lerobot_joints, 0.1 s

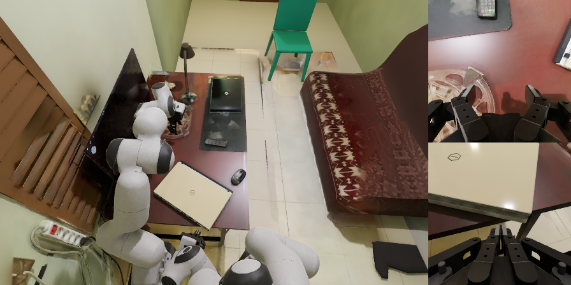R joints -20 -32 120 -155 -24 147 94, 106 58 35, 68 -20 -70, -28 -96 0, 2. L joints -17 33 19 -94 -23 122 66, 676 220 152, -3 -16 -99, -99 16 0, 70. Camera -135 -46 1211, 56 3 -83, 5 -100 -1
{"right_j1.pos": -19.6, "right_j2.pos": -31.9, "right_j3.pos": 120.3, "right_j4.pos": -154.6, "right_j5.pos": -24.1, "right_j6.pos": 147.4, "right_j7.pos": 94.0, "right_grip.pos": 2, "left_j1.pos": -17.4, "left_j2.pos": 33.2, "left_j3.pos": 18.6, "left_j4.pos": -94.0, "left_j5.pos": -22.8, "left_j6.pos": 122.3, "left_j7.pos": 65.5, "left_grip.pos": 82}

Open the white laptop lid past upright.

{"right_j1.pos": -21.0, "right_j2.pos": -32.9, "right_j3.pos": 119.6, "right_j4.pos": -156.6, "right_j5.pos": -25.1, "right_j6.pos": 151.2, "right_j7.pos": 93.8, "right_grip.pos": 2, "left_j1.pos": -17.4, "left_j2.pos": 33.4, "left_j3.pos": 18.6, "left_j4.pos": -93.8, "left_j5.pos": -22.8, "left_j6.pos": 122.3, "left_j7.pos": 65.5, "left_grip.pos": 82}
